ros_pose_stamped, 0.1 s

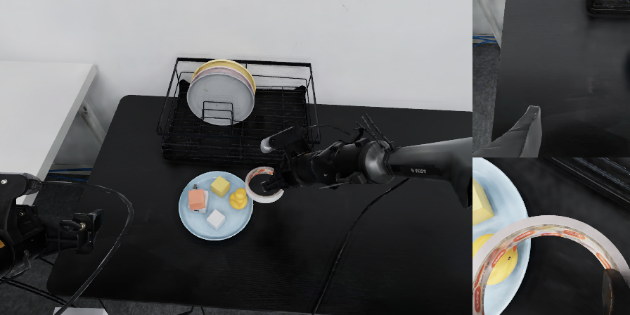R 353 -61 96, 43 29 -85, 52 -85 -3, 10. L 169 295 259, 64 -2 -77, -3 -100 0, 98. Camera 12 26 671, 56 2 -83, 4 -100 0
right_pose: {position: {x: 0.3529, y: -0.0610, z: 0.0959}, orientation: {x: -0.928, y: -0.256, z: -0.257, w: 0.085}}
right_gripper: {position: 0.0096}
left_pose: {position: {x: 0.1690, y: 0.2951, z: 0.2589}, orientation: {x: 0.940, y: -0.014, z: 0.342, w: 0.006}}
left_gripper: {position: 0.0983}

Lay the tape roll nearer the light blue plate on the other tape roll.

right_pose: {position: {x: 0.3578, y: -0.1375, z: 0.0955}, orientation: {x: -0.935, y: -0.203, z: -0.283, w: 0.068}}
right_gripper: {position: 0.0000}
left_pose: {position: {x: 0.1690, y: 0.2948, z: 0.2588}, orientation: {x: 0.940, y: -0.014, z: 0.342, w: 0.006}}
left_gripper: {position: 0.0992}
